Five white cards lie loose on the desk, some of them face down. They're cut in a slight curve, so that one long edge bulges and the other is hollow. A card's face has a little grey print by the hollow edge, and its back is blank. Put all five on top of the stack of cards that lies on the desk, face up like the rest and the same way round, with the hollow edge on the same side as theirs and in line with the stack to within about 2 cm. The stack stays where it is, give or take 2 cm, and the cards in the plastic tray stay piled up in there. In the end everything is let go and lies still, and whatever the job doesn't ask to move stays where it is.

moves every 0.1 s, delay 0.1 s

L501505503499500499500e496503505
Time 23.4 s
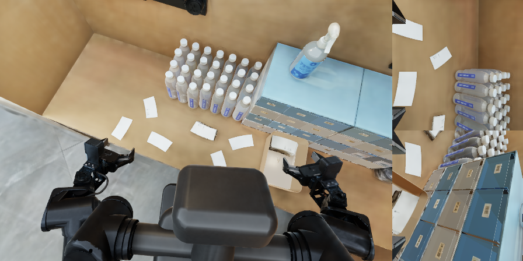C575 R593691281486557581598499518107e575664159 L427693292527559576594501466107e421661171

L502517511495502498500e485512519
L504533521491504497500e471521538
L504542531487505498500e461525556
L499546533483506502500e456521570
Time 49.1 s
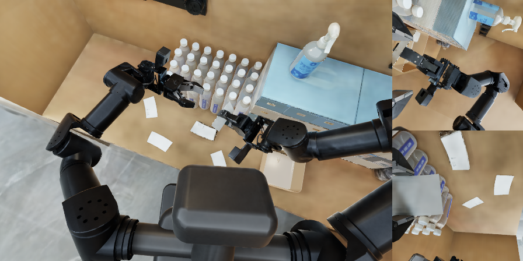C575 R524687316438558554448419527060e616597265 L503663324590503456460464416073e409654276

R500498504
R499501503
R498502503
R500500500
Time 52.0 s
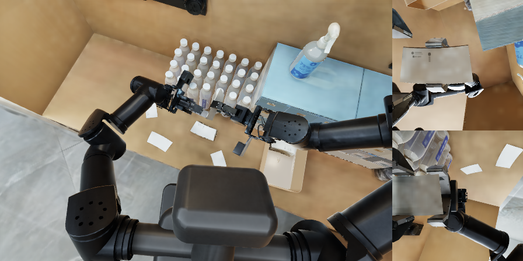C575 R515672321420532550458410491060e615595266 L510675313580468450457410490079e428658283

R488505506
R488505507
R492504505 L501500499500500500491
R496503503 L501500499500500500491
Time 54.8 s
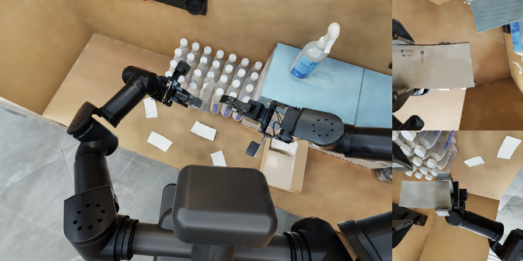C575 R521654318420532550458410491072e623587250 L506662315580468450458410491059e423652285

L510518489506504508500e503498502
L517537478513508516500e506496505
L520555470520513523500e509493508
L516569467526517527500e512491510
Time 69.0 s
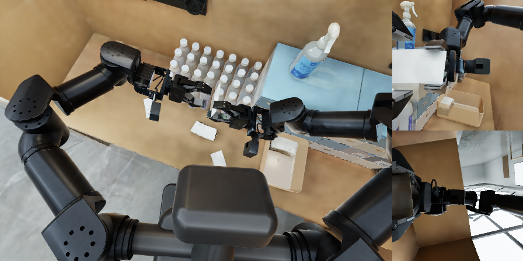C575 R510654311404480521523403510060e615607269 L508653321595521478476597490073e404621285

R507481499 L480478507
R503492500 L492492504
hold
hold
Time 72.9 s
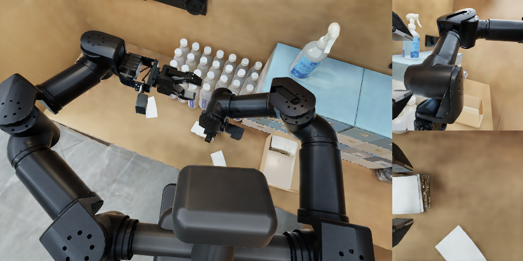C575 R517736312500600500460500408071e568626290 L502646323595521479476597490073e401617283

R504481487503500501500
R508476475506500502500e538499495
R510475467505500503500e544501492
R510476464504500503500
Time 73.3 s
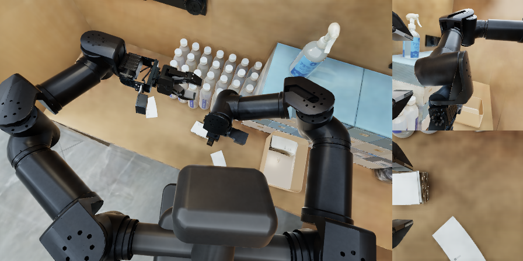C575 R520729306499600506460505409072e576623289 L502646323595521479476597490073e401617283

R510476464505500503500
R510475466506500503500
R508480474504500502500
R506485480503499502500
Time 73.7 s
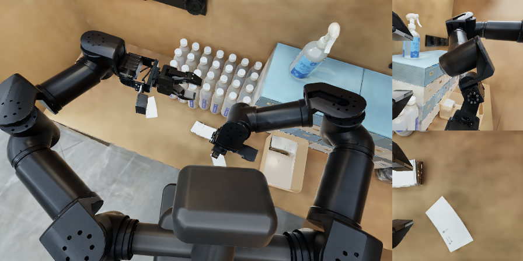C575 R524720292496599513459510409072e590622285 L502646323595521479476597490073e401617283

R503492491
R501497496
hold
hold
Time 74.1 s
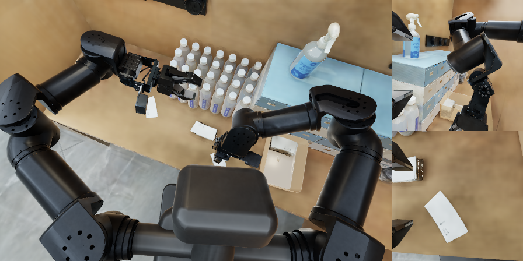C575 R525717288495599515460511409072e593621284 L502646323595521479476597490073e401617283

L499518506499498505500e502502502
L493565522498494518500e511507508
L478624537496489534500e522513516
L450667540496487549500e531519521
L460610521497493533500e521513513
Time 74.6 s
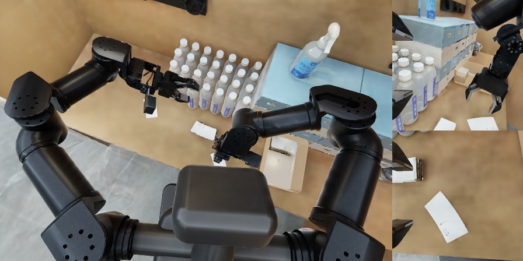C575 R525717288495599515459512409072e593621284 L495679334584553488446583485073e406620286

L440605517498494537500e524515513
L402622526502494552500e532519515
L426586513501497537500e523516510
L426557513502498533500e521514507
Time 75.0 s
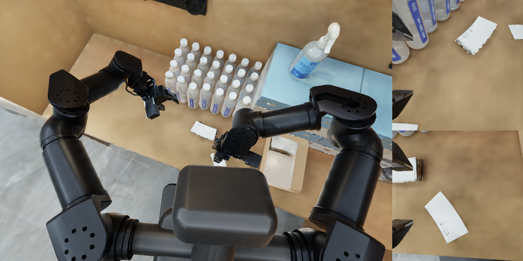C575 R525717288495599515459512409072e593621284 L466725343541591494410539478073e417626292

L416547522505499537500e523513508
L430535515504500530500e518512505
L472513506502500512500e508505502
L495503502
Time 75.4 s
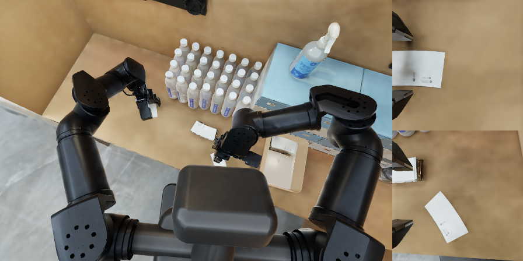C575 R525717288495599515459512409072e593621284 L439740349500600500402500478073e423630294

hold
L502500501
L502500501
L502500501
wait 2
L502502501
L502506501
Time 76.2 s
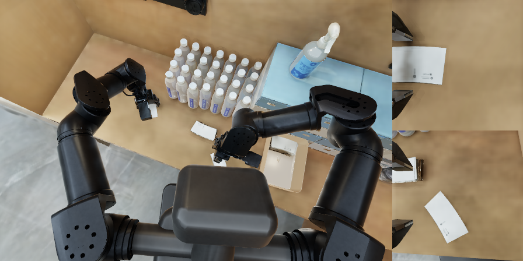C575 R525717288495599515459512409072e593621284 L439741350500600500402500478073e424631294

L500509499
L499510497
L499508498
L499506498
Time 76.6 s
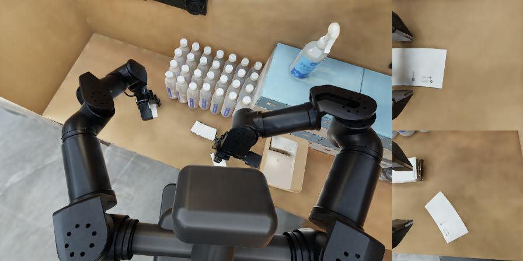C575 R525717288495599515459512409072e593621284 L439743350500600501402501478073e426633294

L498505498
L498505498
L499506498
L499506497
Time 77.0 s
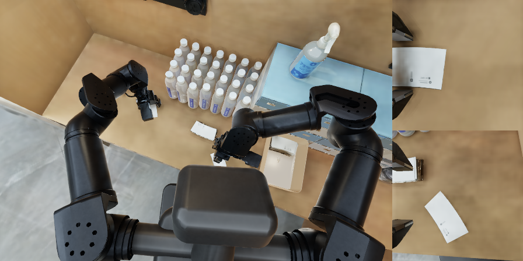C575 R525717288495599515459512409072e593621284 L439744350500600501402501478073e427634294

L499504497499500500495
L498503498499500500494
L499503498500500500489
L500503497500500500492
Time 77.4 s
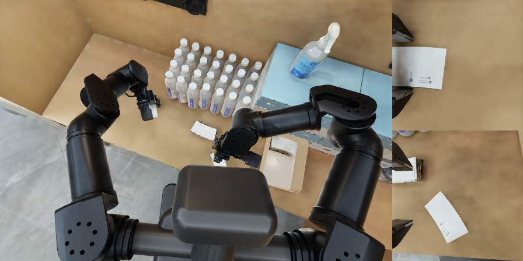C575 R525717288495599515459512409072e593621284 L439745351500600500402500478069e428635294

L500503497500500500486
L501503497499500500488
L501501496499500500491
L501502496499500500494
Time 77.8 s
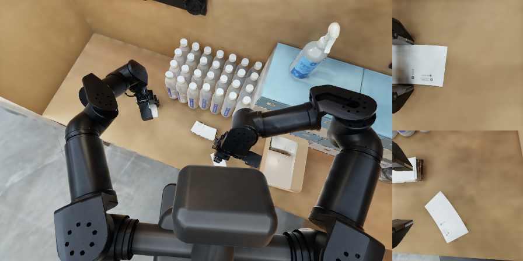C575 R525717288495599515459512409072e593621284 L439744351500600501403500478060e427634294

L500493495499500500494
L500486496499500500494
L499485500500508500505
L501488501501516500500
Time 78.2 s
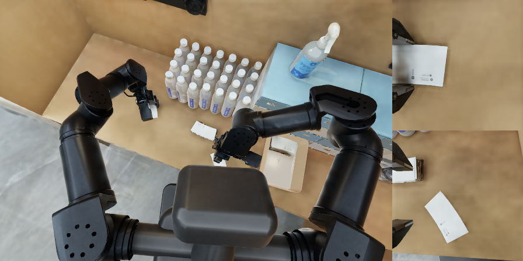C575 R525717288495599515459512409072e593621284 L439741350500600500402500482060e425631295

L501491499500519500500
L502490499499519500500
L501491499500519500500
L501490500500519500500
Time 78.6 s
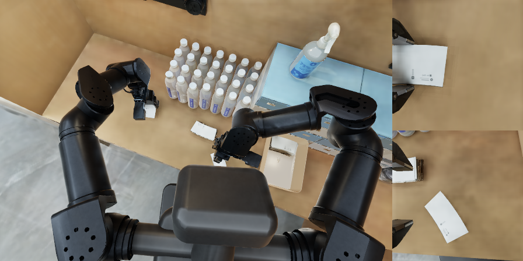C575 R525717288495599515459512409072e593621284 L440738349501600500400501507060e427627296

L501490498500519501500
L502490499500519501500
L502491499500519500500
L501491500500519500500
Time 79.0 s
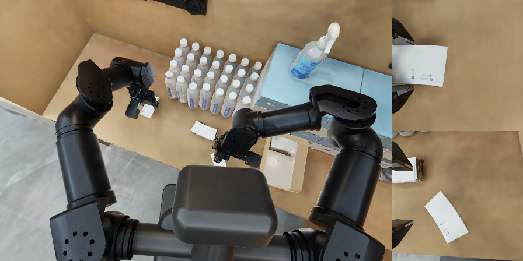C575 R525717288495599515459512409072e593621284 L440734349500600500406500534060e428622297

L502491499500519500500
L502491499500519500500
L502491499500519500500
L501491499500519500500
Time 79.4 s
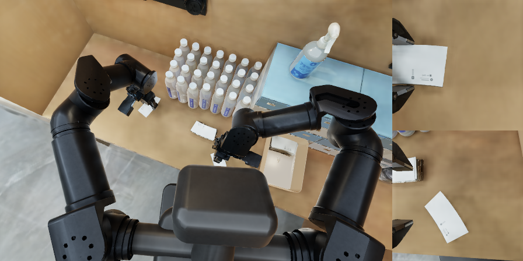C575 R525717288495599515459512409072e593621284 L441731348501600499419501558060e428616297

L502491499500519500500
L501491499500519501500
L501491499500519501500
L501491499500519500500
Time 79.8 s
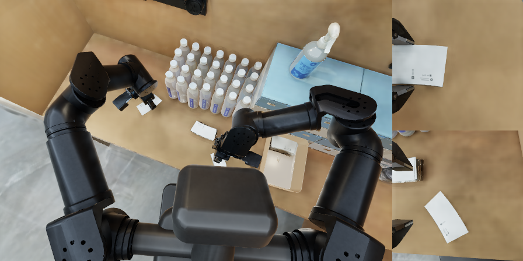C575 R525717288495599515459512409072e593621284 L441728348500600499438501578060e427611297

L501493499500515500500
L500494499500511500500
L499497499500506500500
L498501499
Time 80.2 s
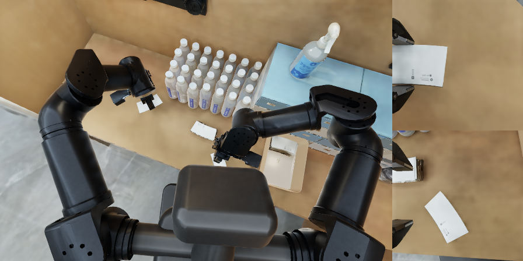C575 R525717288495599515459512409072e593621284 L442725348500600499455501589060e427608296

L498503500
L498505500
L500500500
L500500500
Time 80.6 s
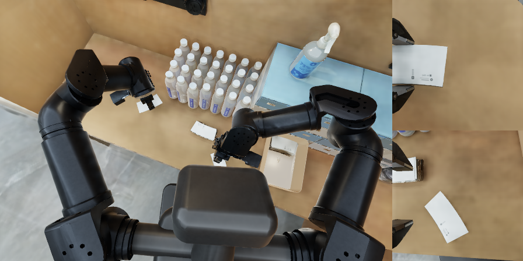C575 R525717288495599515459512409072e593621284 L442725348500600499455501589060e427608296

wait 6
L515504495499506501500e506502502
L552512482497520502500e523507507
L601520462496537502500e543514511
L634522442496548500500e558519511
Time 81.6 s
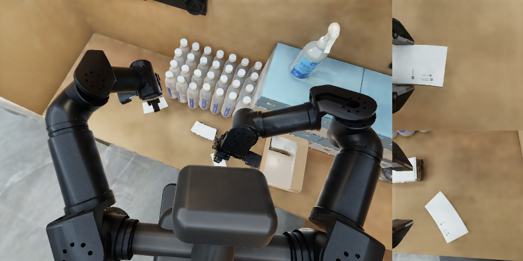C575 R525717288495599515459512409072e593621284 L454728344496600498473501596060e432609298

L590513457497530499500e538513505
L586508452499529497500e536514502
L590504449503533496500e538515500
L591503443500529493500e536513499
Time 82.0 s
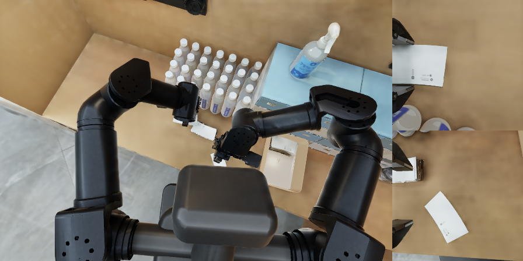C575 R525717288495599515459512409072e593621284 L493733326496600500523501597060e448615300

L538501473500512497500e515506499
L506500496
hold
hold
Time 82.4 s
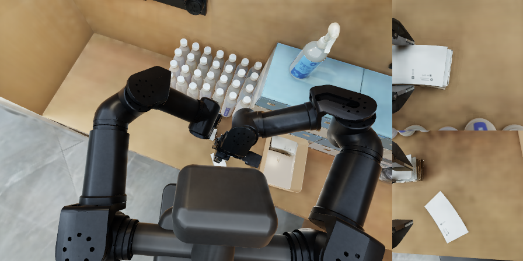C575 R525717288495599515459512409072e593621284 L509733315500600500540500592060e457618300

hold
L500504500
L500508500
L500508500
L500506500e490516500
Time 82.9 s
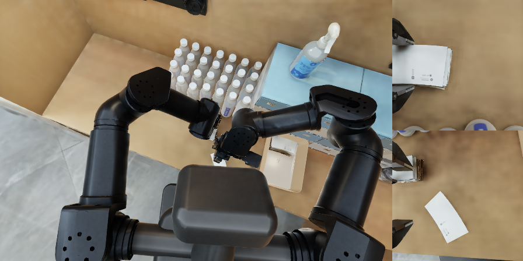C575 R525717288495599515459512409072e593621284 L509735315500600500540500592060e456619299

L500503500500500499514e487516500
L501502495498499498513
L501495497499500499510
L500488500
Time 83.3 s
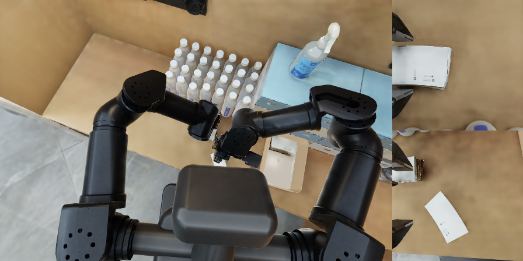C575 R525717288495599515459512409072e593621284 L510736315500600500541499591071e452623299

L483478492501500497500e466492501
L467471484503500494500e442486498
L459468478503499493500
L461466478504500493500
